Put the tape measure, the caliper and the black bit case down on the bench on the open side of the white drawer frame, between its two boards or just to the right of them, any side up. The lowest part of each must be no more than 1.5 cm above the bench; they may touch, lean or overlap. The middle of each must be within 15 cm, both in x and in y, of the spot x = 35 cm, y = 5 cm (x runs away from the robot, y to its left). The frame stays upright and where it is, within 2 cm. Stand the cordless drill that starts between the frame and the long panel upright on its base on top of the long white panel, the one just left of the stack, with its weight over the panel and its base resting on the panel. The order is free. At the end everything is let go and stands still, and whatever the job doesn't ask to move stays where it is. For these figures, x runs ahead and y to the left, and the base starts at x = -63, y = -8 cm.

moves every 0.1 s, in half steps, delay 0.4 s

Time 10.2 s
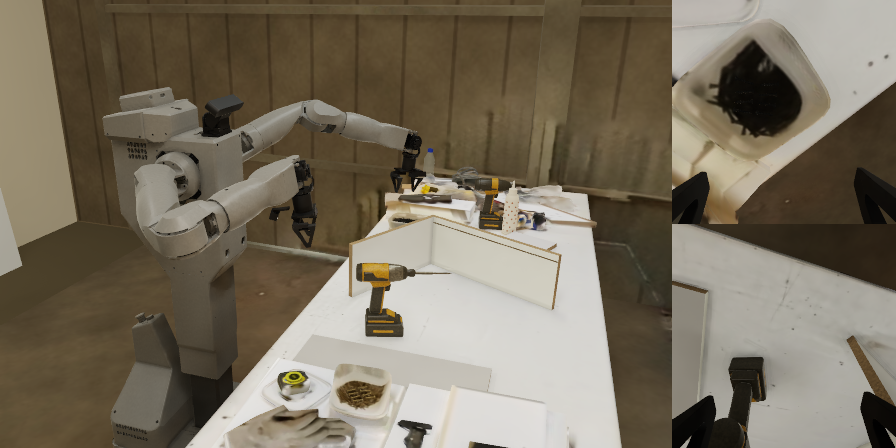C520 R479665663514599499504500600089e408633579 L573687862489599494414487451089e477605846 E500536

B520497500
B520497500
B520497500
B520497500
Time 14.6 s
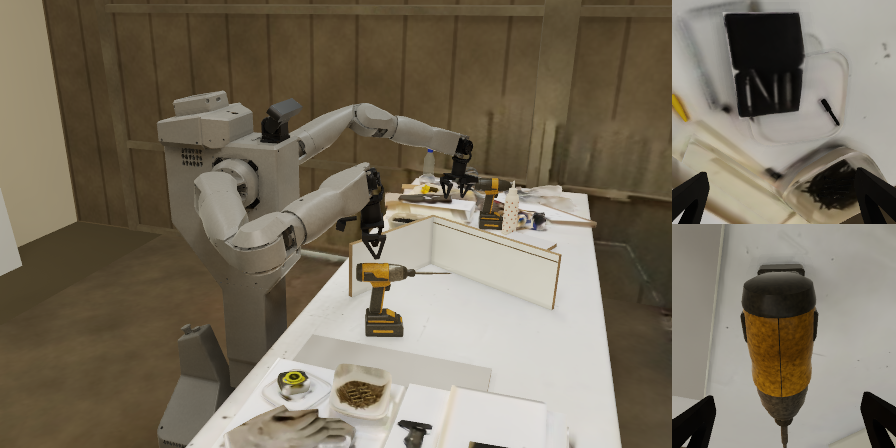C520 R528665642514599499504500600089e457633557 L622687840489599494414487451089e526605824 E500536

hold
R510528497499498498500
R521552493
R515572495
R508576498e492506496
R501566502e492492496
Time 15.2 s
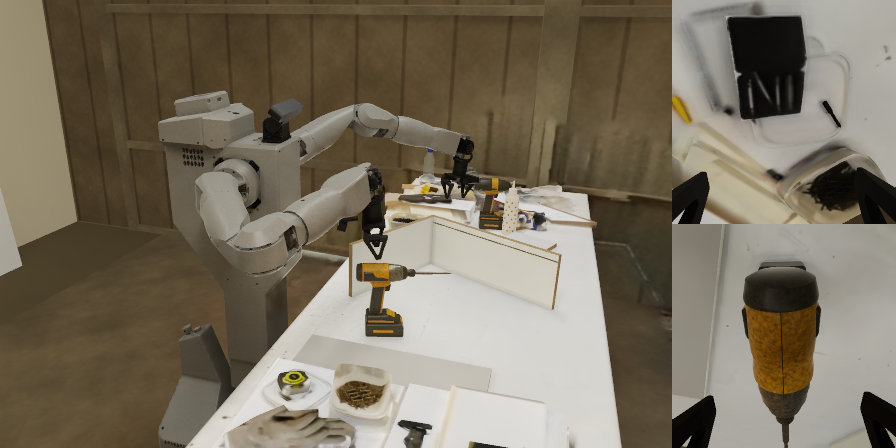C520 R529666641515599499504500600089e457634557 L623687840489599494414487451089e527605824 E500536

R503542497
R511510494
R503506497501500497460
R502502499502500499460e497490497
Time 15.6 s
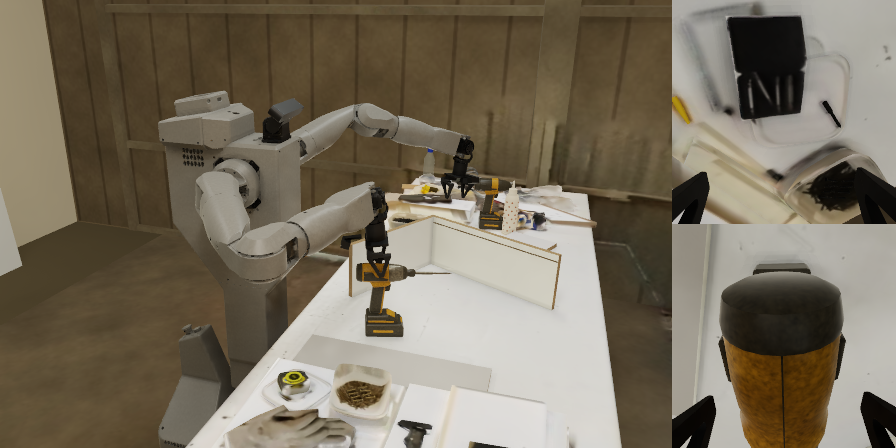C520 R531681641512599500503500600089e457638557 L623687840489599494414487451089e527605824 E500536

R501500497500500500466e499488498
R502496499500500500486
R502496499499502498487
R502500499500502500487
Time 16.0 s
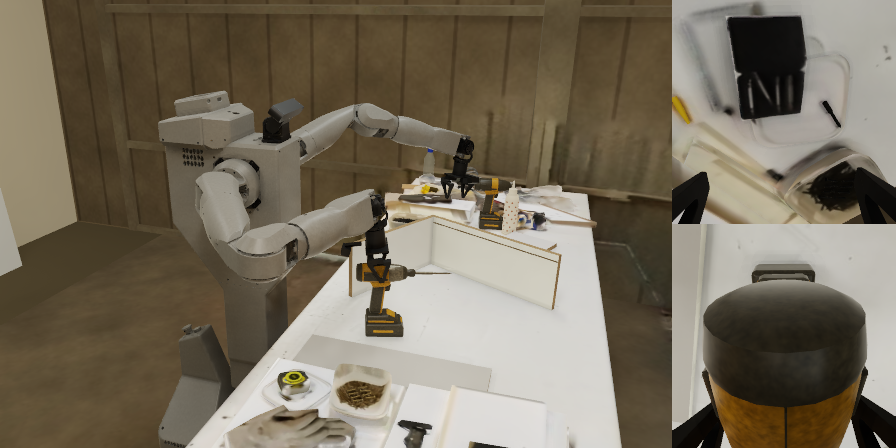C520 R532684641514599499503500600064e456637557 L623687840489599494414487451089e527605824 E500536

R501498497500500500487
R502462499
R502424499
R506430500
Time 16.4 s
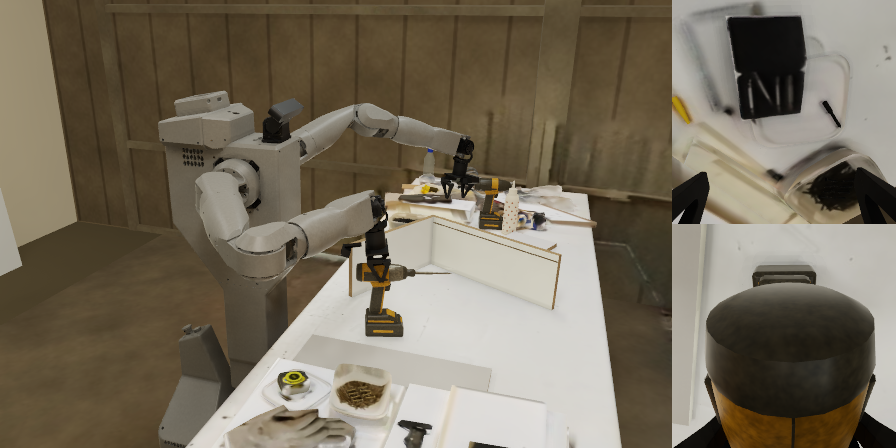C520 R532685641514599499503500600054e456636556 L623687840489599494414487451089e527605824 E500536

R520448502500500487490e502466499
R519468500499500490490e502478499
R509478501500500494490
R509478503502500493490
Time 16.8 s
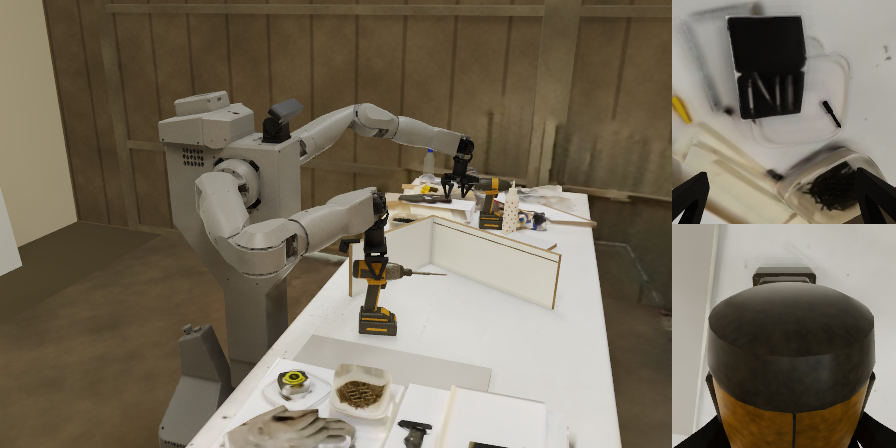C520 R529680640509600500504500600054e456634556 L623687840489599494414487451089e527605824 E500536

R511478503501500491490
R509482501500500494490
R506488500
R504494499
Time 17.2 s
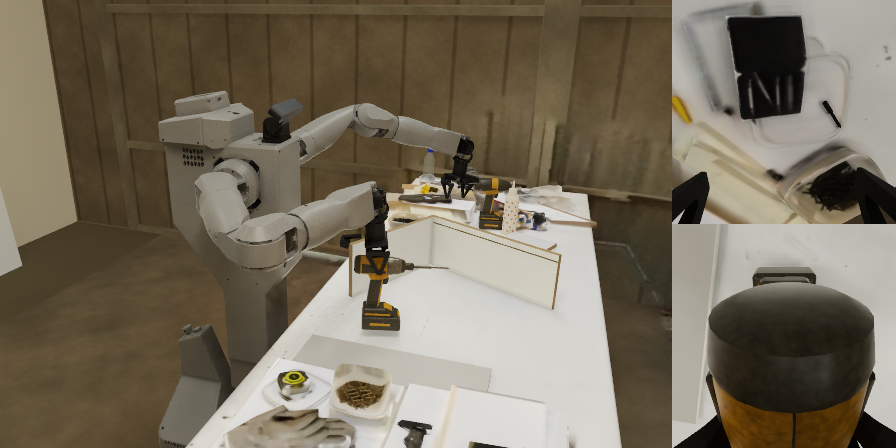C520 R530678640510599499504500600054e456631556 L623687840489599494414487451089e527605824 E500536

hold
hold
R515500476500512500490
R530500450500522500490
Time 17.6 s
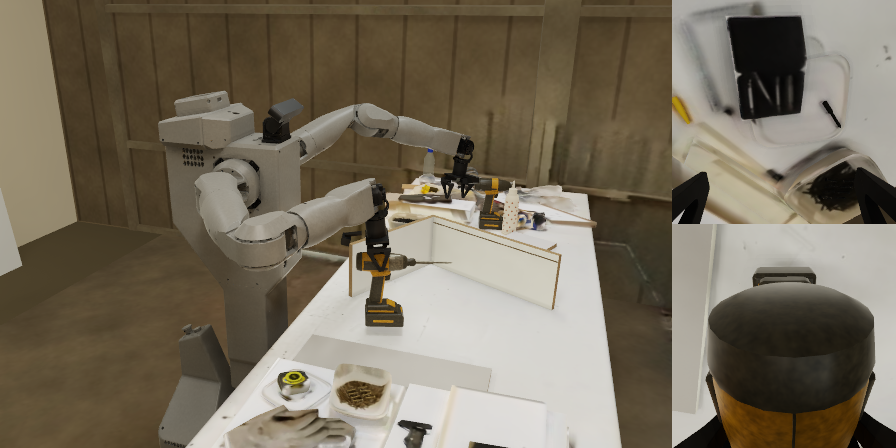C520 R532676640513599500504500600054e456630556 L623687840489599494414487451089e527605824 E500536

R540500430497530499490
R544500421497532499490e482482491
R541502426497530499490e486480494
R540496435500530500490
R540494436499528498490
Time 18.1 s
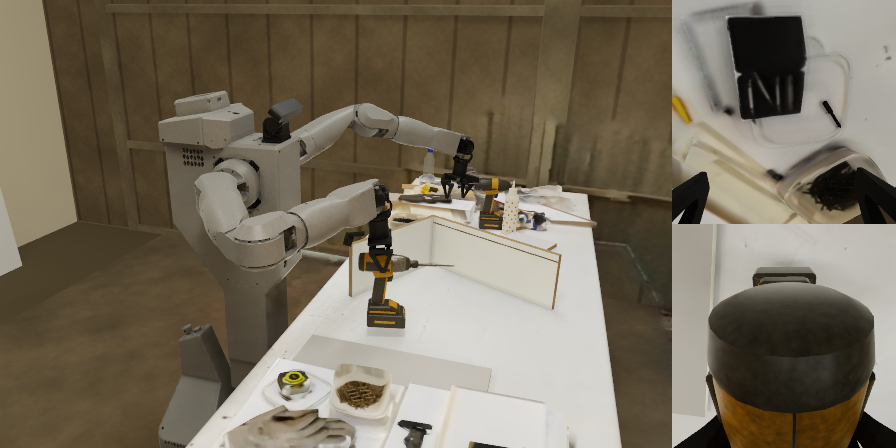C520 R535676634513599499515499599054e455630556 L623687840489599494414487451089e527605824 E500536

R540500435500528500490
R537502433498530501490
R537504431498530501490
R537504431498530501490
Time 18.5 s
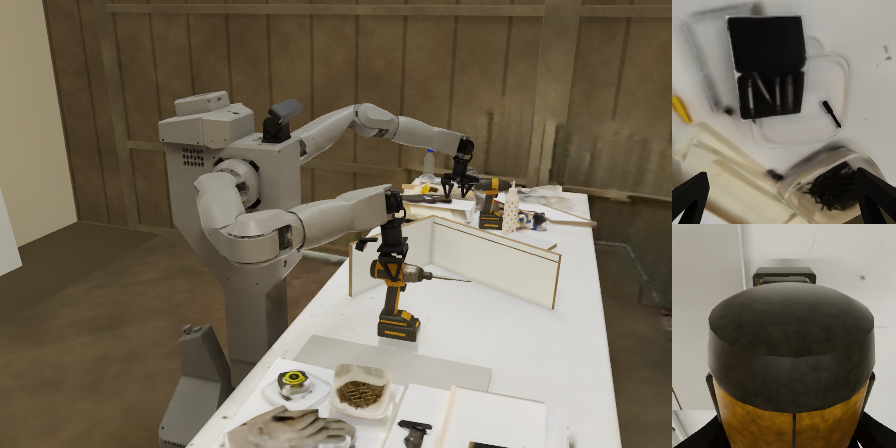C520 R542676622512599496533500594054e453628555 L623687840489599494414487451089e527605824 E500536

R537502433500530500490
R537502433500528500490
R538504435498528501490
R539506437498528501490
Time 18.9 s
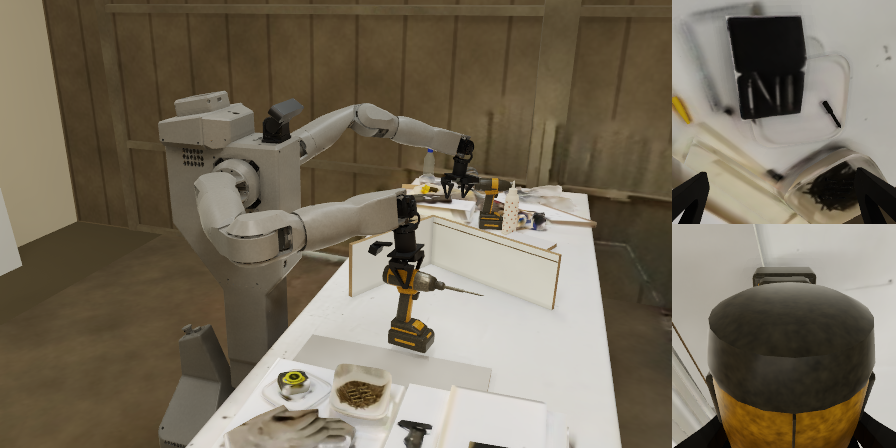C520 R551676608511599493554500584054e453628555 L623687840489599494414487451089e527605824 E500536

R539504439500528500490
R539504439500528500490
R539504437498528501490
R536504442498526501490
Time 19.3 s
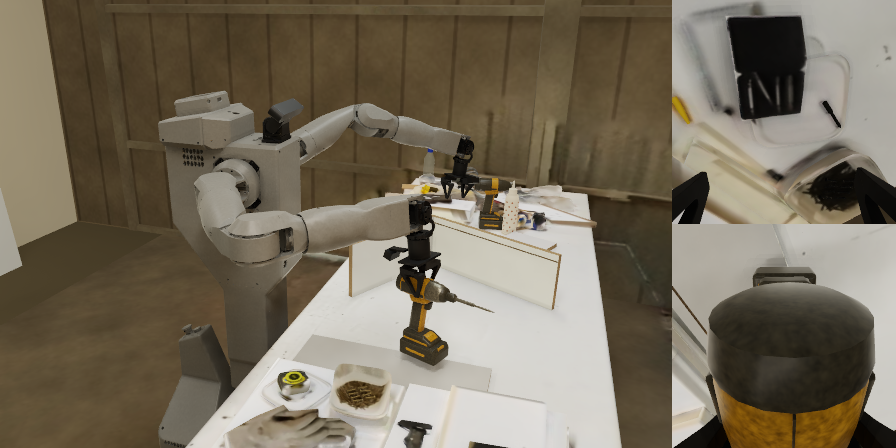C520 R557675596510599491569500573054e453628555 L623687840489599494414487451089e527605824 E500536

R532504450498524501490
R526504462498518501490
R520510470499512503490
R516516478501510502490
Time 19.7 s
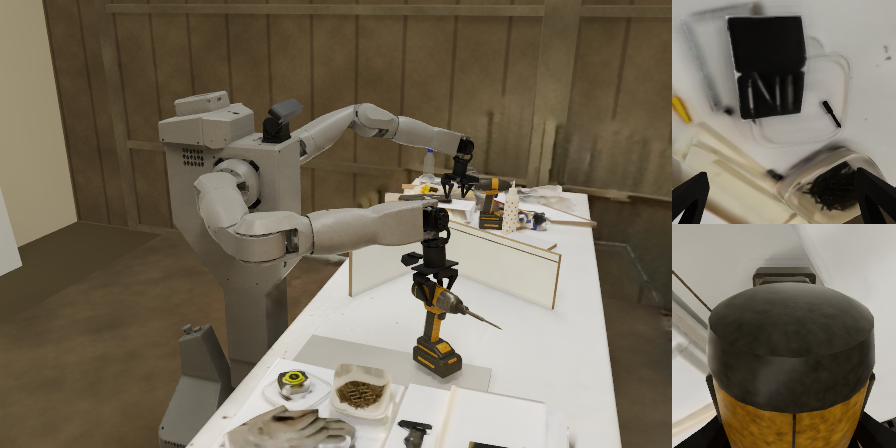C520 R564675583508599489582500557054e457628556 L623687840489599494414487451089e527605824 E500536

R513518483500510500490
R510516486500508500490
R508510491
R505510496
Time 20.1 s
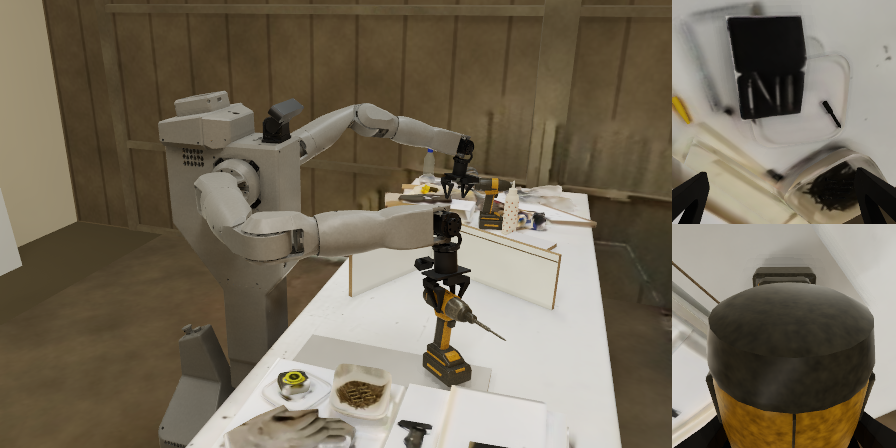C520 R569676575506599488589500546054e460628558 L623687840489599494414487451089e527605824 E500536

R504512499
R504516499
R502520499
R501518497
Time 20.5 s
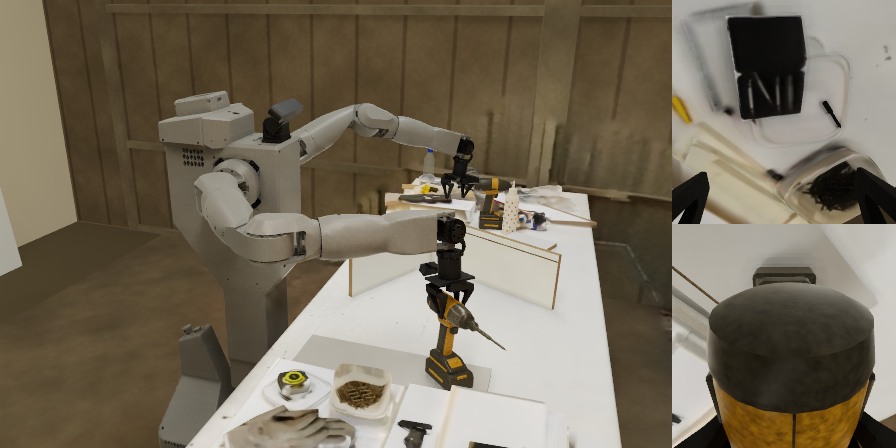C520 R570679573505599488590500543054e461629558 L623687840489599494414487451089e527605824 E500536

R501512497498500501526
R501510497498500501526
R498514501499500503519
R490536501500500506500
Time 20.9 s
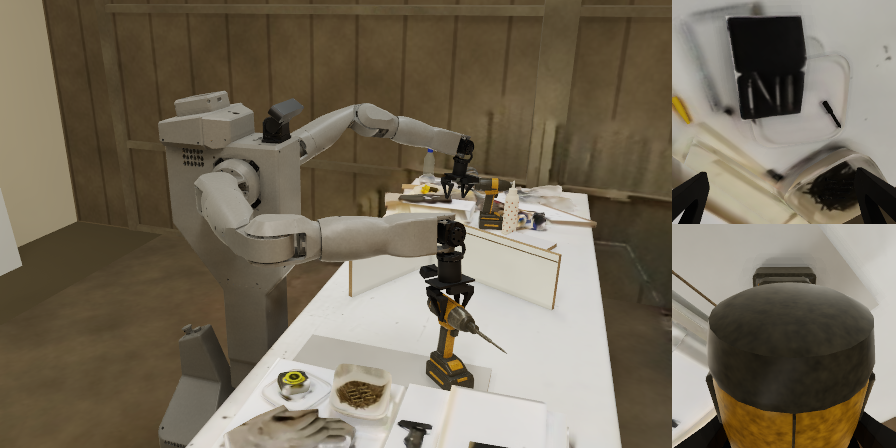C520 R571680573505599488590500543054e461629558 L623687840489599494414487451089e527605824 E500536

R488544502501500508500
R488540502500500506500
R494524500
R499506503
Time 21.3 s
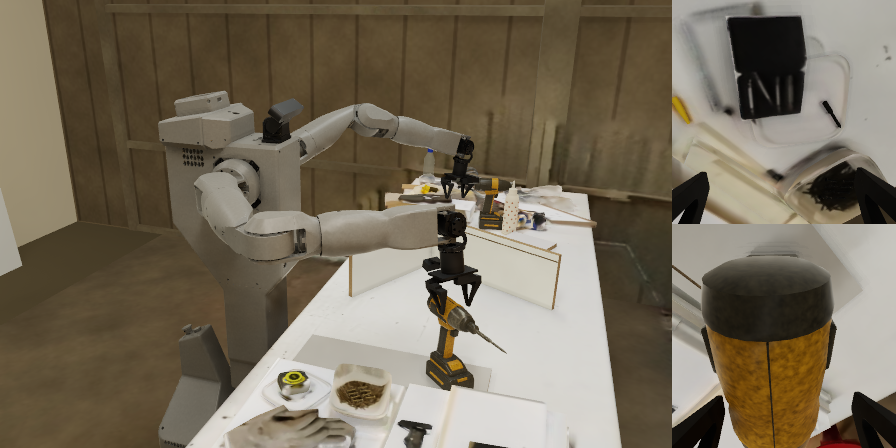C520 R573674573510599487590497543078e461628558 L623687840489599494414487451089e527605824 E500536

hold
hold
hold
R500454500
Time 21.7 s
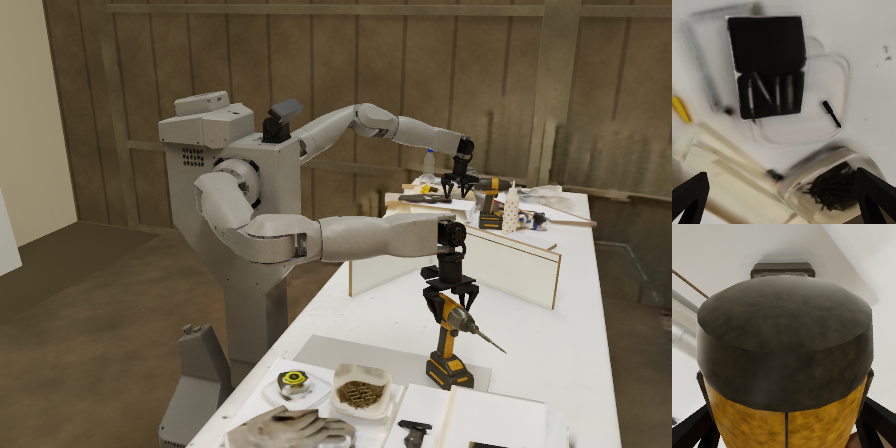C520 R571681572506599487590500543078e461629559 L623687840489599494414487451089e527605824 E500536

R500406500
R498390480499504498500
R494402462501508496500
R479456442499512498500
R468498428500516500500
R462520422501516502500
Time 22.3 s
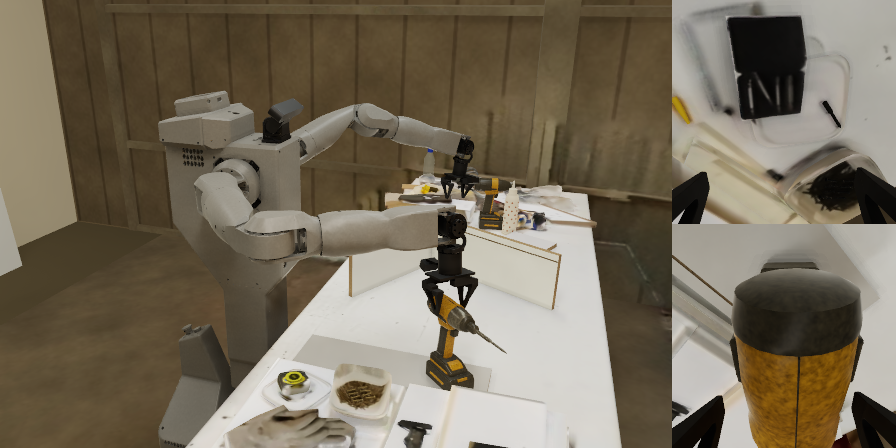C520 R570672572504599487591501542078e461627558 L623687840489599494414487451089e526605824 E500536

R465522423501516502500
R468522428499516503500
R470526432499518503500
R470530434500518500500
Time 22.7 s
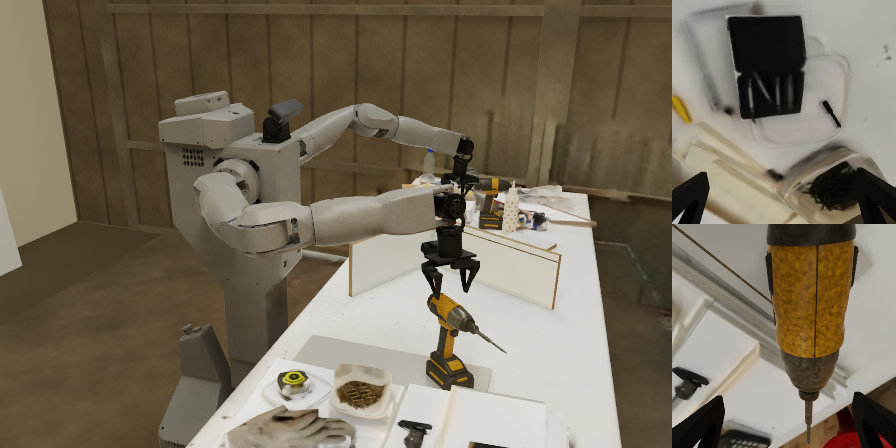C520 R568661563506599487593499535078e458623557 L623687840489599494414487451089e526605824 E500536

R468534433500516500500
R465538431501518502500
R468540433501518502500
R471540436501516502500
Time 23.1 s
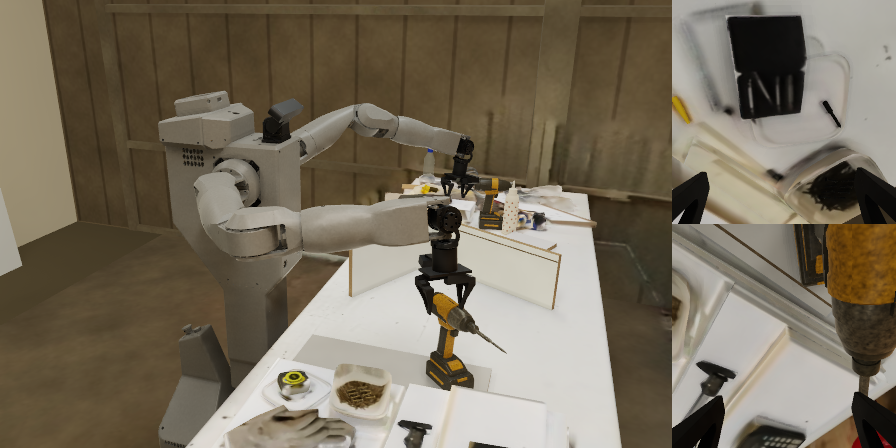C520 R562664550504599486597499525078e452624554 L623687840489599494414487451089e526605824 E500536

R469540436501516502500
R468540435498516501500
R466540433498516501500
R466542435501516502500
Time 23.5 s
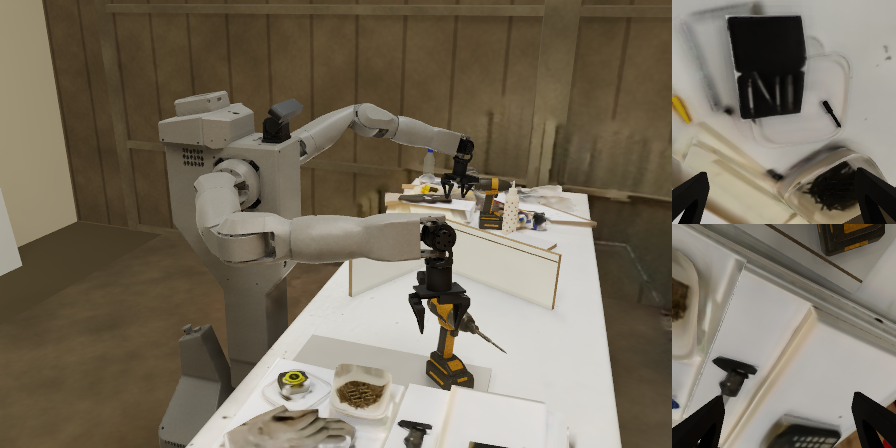C520 R557670537503599487599499514078e447626553 L623687840489599494414487451089e526605824 E500536

R468540435501518502500
R469540436501518502500
R468540439501516502500
R467540437501516502500
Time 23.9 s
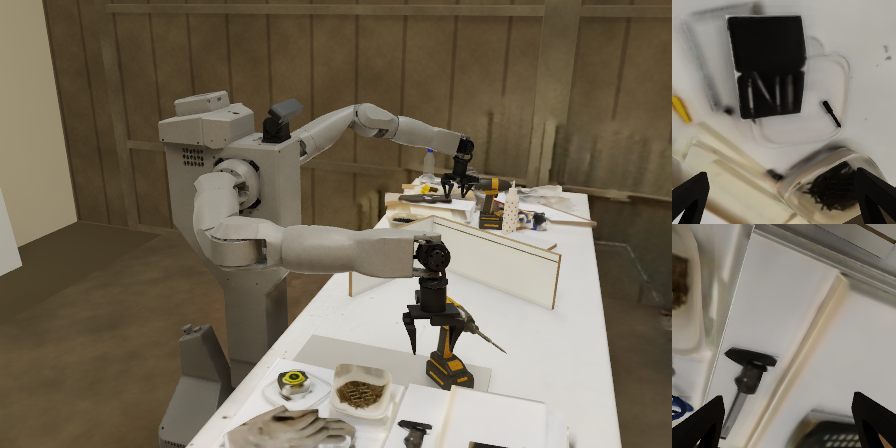C520 R552677526502599486600499504078e444629552 L623687840489599494414487451089e526605824 E500536

R466540435501516502500e494526500
R467540437500516500500e496528501
R466546440501516502500
R475532462499510504500
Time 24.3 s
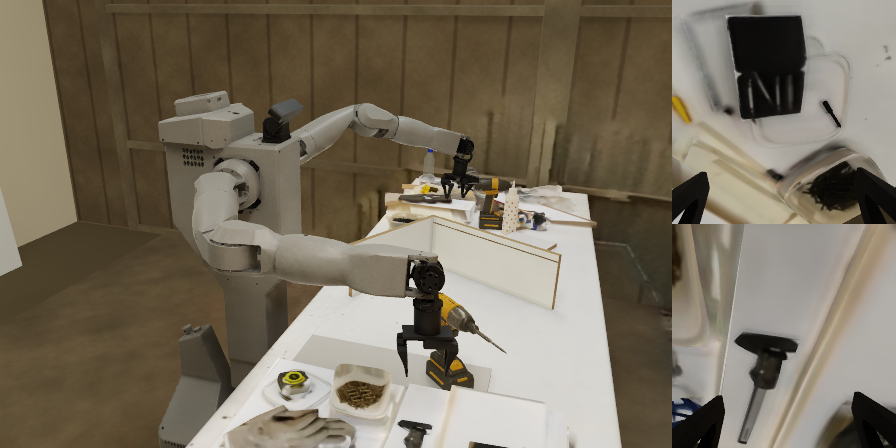C520 R547683514500599486600499492078e443631551 L623687840489599494414487451089e526605824 E500536

R481526466499508503500
R486522469500506500500
R484524465500508500500
R486520477501506502500
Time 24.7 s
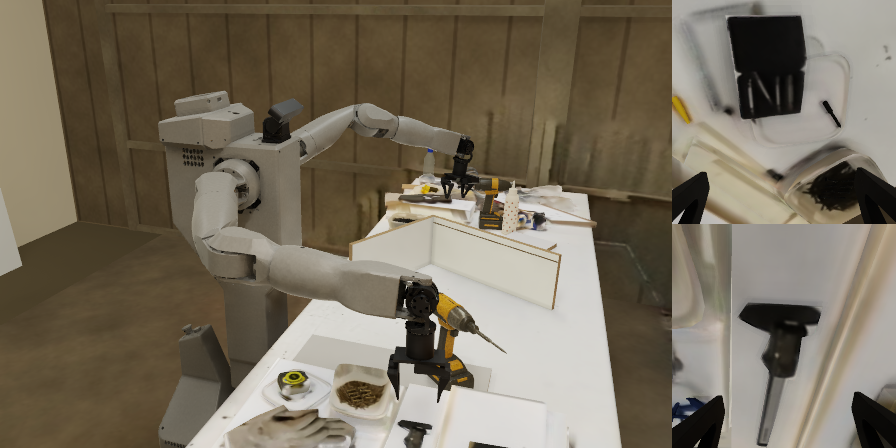C520 R541690502498599487598499481078e442635551 L623687840489599494414487451089e526605824 E500536

R488518483501504502500
R493516485500504500500
R496516487
R491514486501504502500
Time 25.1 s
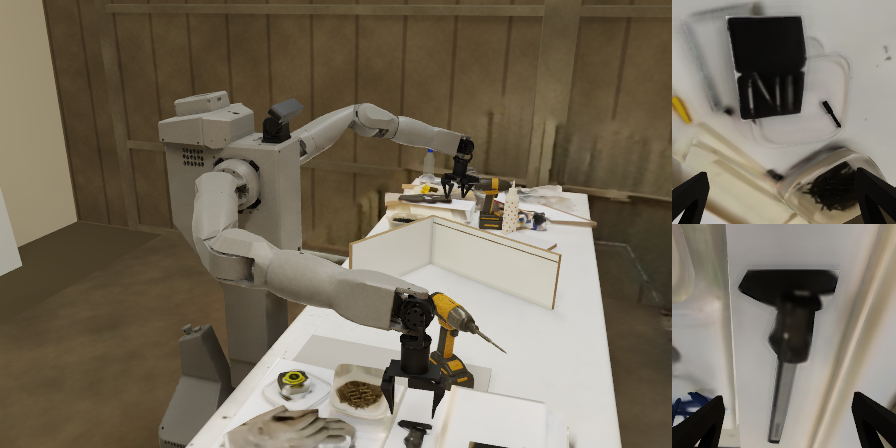C520 R537694494497599486597499475078e442636552 L623687840489599494414487451089e527605824 E500536

R492514488
R494514489503502501500
R495514491503502501500
R494514489500504500500
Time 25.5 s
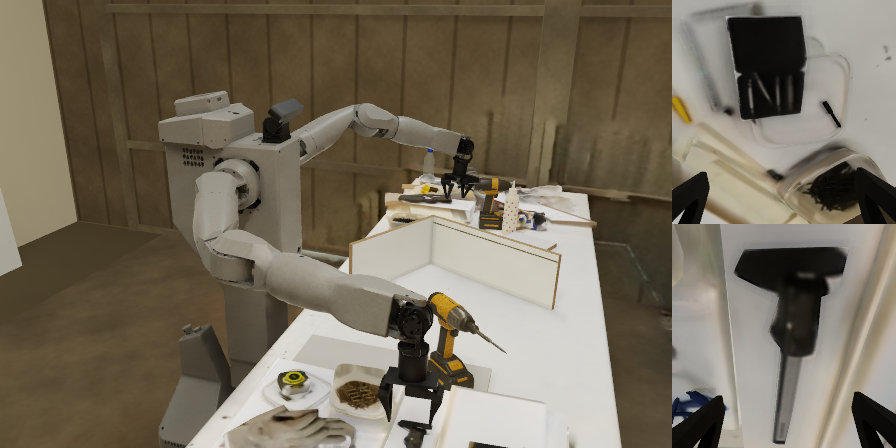C520 R537695492497599486596499473078e443636552 L623687840489599494414487451089e527605824 E500536

R498508494
R497506499
R498506501
R498506501
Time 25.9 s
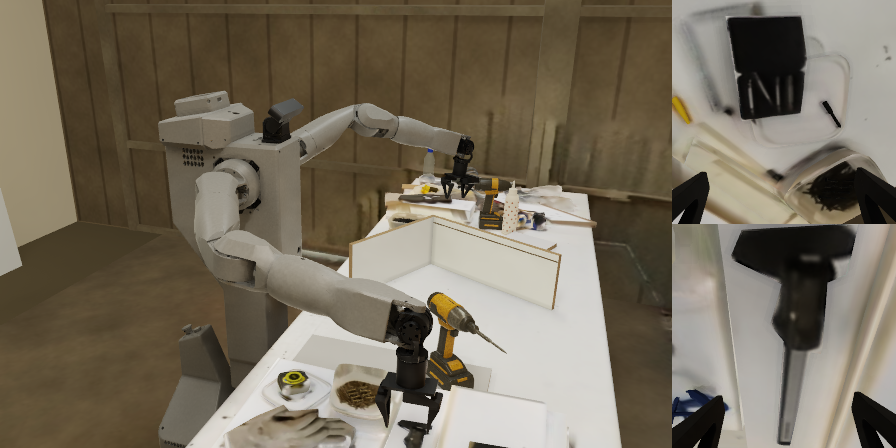C520 R535697489497599487596499471078e444637552 L623687840489599494414487451089e527605824 E500536

R498506501
R498506501
R498504501
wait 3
R501524502
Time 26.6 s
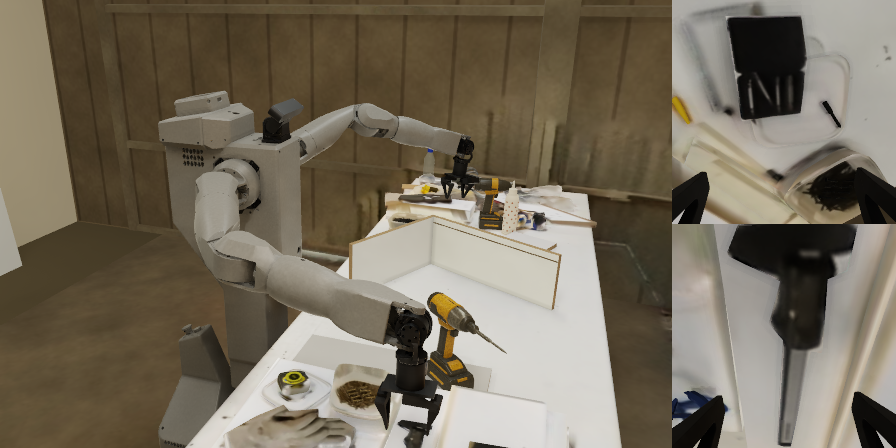C520 R535697489497599486596499471078e444637552 L623687840489599494414487451089e527605824 E500536

R503540501500502500500
R501542504
R501536504501502502500
R505526503
R504522501
R503520503500502500500
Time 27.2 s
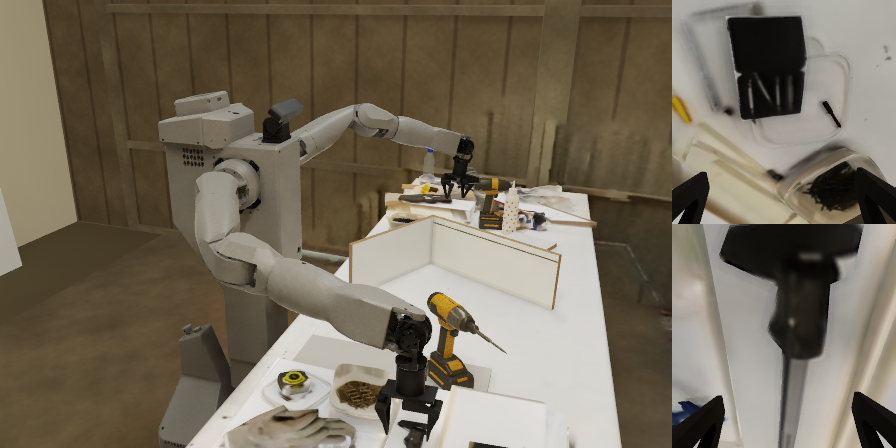C520 R535701489497599486595499470078e445639553 L623687840489599494414487451089e527605824 E500536

R501512502
R500512500
R502512499
R502516499
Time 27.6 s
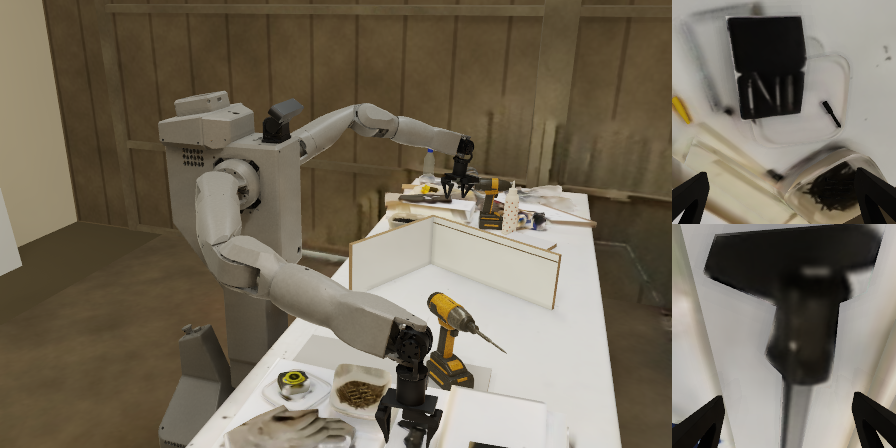C520 R536706489496599487595500469078e446641553 L623687840489599494414487451089e527605824 E500536

R503516501
R503512503500500500466
R503508501500500500466
R505506503499498498479
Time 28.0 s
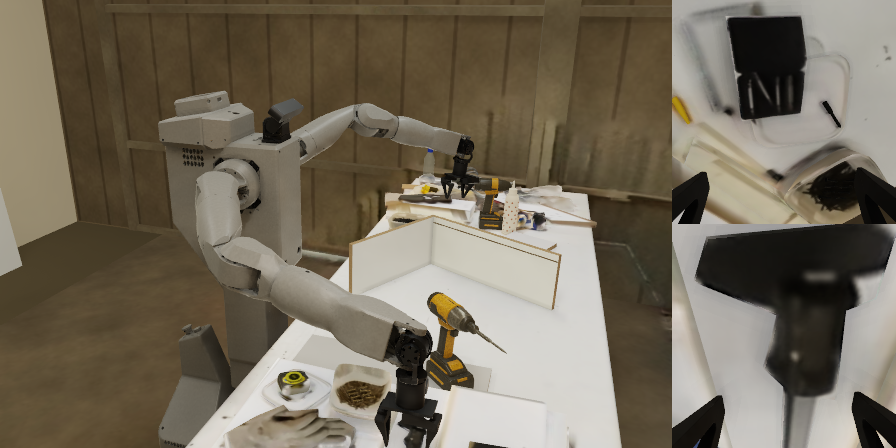C520 R535709489496599486595500468078e446641554 L623687840489599494414487451089e527605824 E500536

R505506503499498498486
R504508501499500498487
R503508501500500500487
R503506501
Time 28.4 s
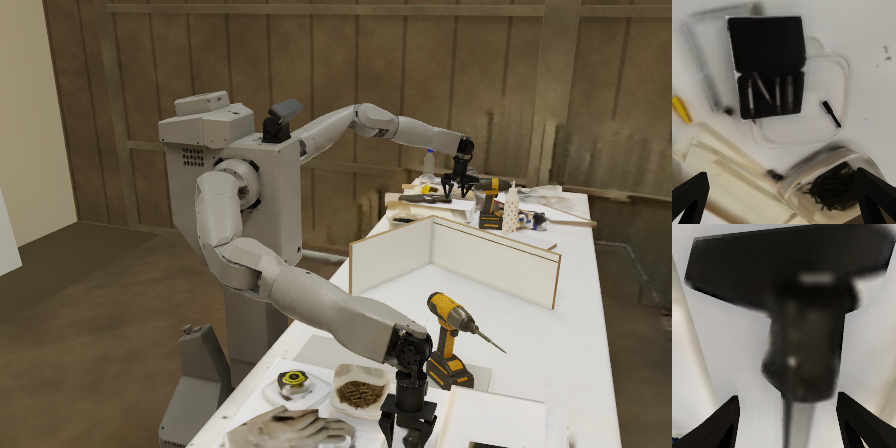C520 R535709489495599487595500468059e446642554 L623687840489599494414487451089e527605824 E500536

R505506503
R503506503
R503506503
R503506501
R503506501
R503506501
R503506503
R495460516
R487414532
R479412547
R485424545499502492490
R479450551
R482472535
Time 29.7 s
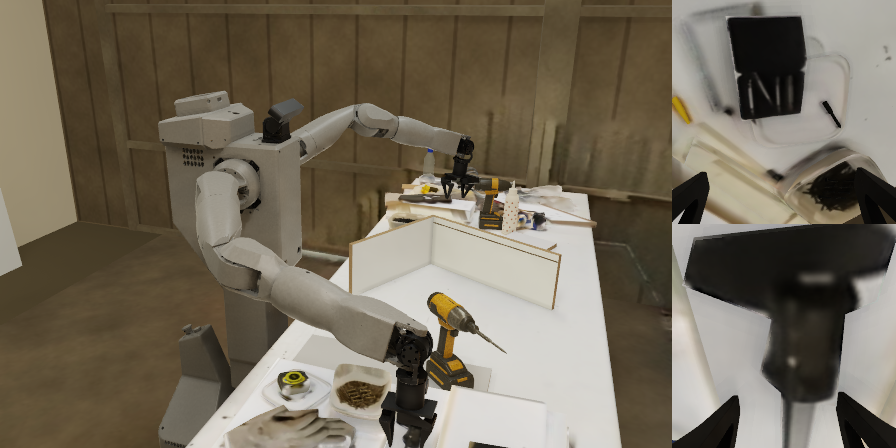C520 R534707495492599487595503469059e443640553 L623687840489599494414487451089e527605824 E500536

R486484542
R489492558
R487492569
R484494566
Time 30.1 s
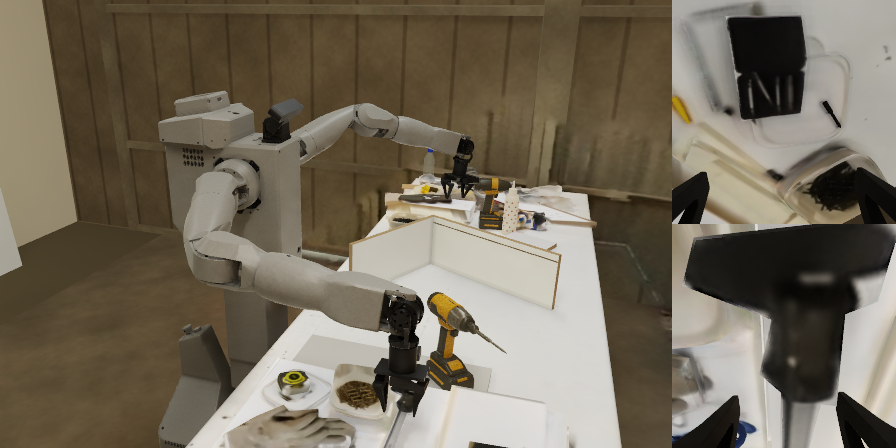C520 R532696503496599487595499468059e433636550 L623687840489599494414487451089e527605824 E500536

R481494565
R482494567
R484494568
R484496568
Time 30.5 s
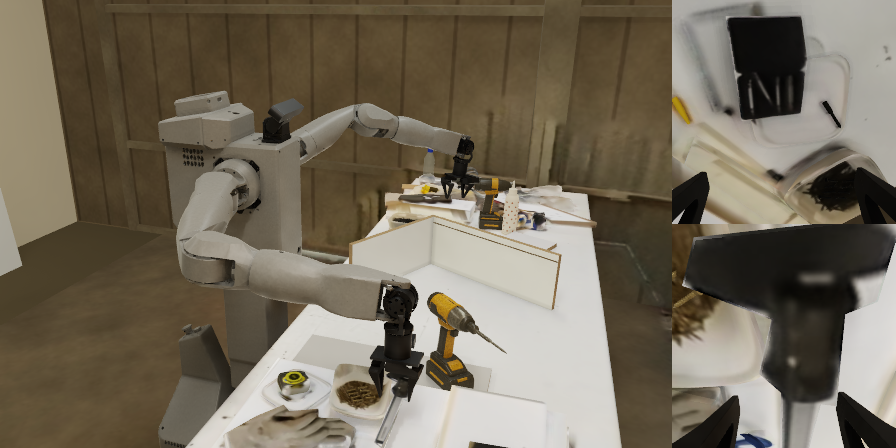C520 R531696515497599487595499468059e428636549 L623687840489599494414487451089e527605824 E500536

R486498568
R484498566
R484496568
R484496566
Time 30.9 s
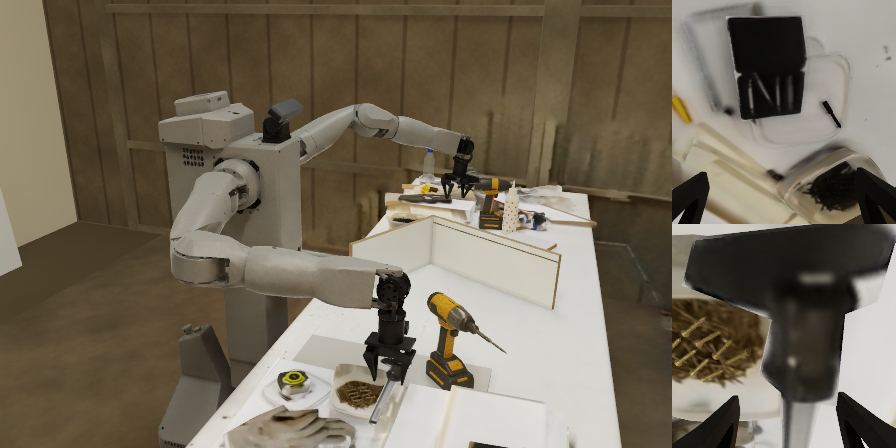C520 R529696532497599487595499468059e422635548 L623687840489599494414487451089e527605824 E500536

R488496567
R491498568
R491498568
R495498569
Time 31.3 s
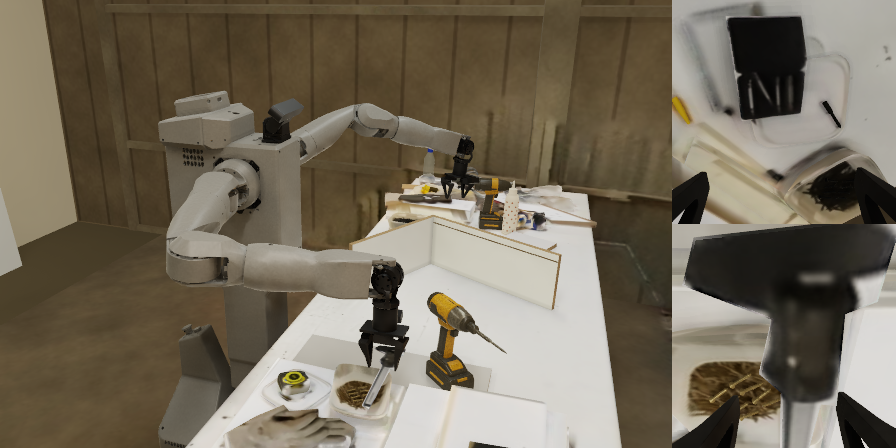C520 R527697545497599487595499468059e420636548 L623687840489599494414487451089e527605824 E500536

R499498570
R504500572
R507500573
R511502572
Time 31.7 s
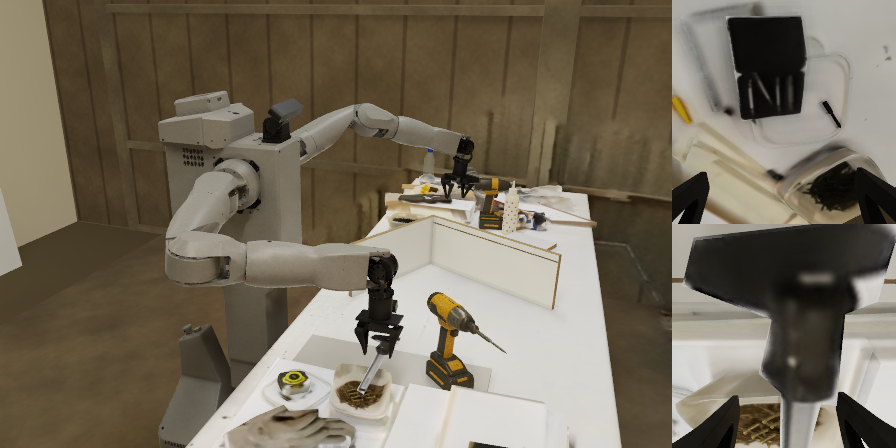C520 R525697559497599487594499467059e420636548 L623687840489599494414487451089e527605824 E500536

R513502572
R517502572
R520504574
R523504570498496501490
